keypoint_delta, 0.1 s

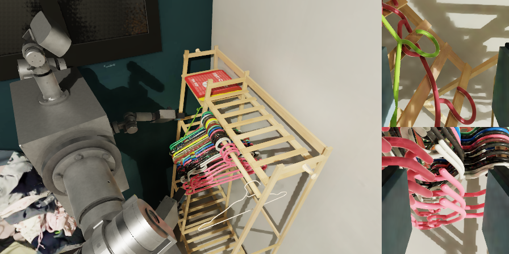R -35 787 487, 47 -1 88, -1 -100 -1, 30. L -58 800 977, 86 32 39, 50 -67 -55, 41. Camera 955, 0 67 74, 100 0 0

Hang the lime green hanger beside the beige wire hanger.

R500500500500495500500504500 L504504518496523508479524507
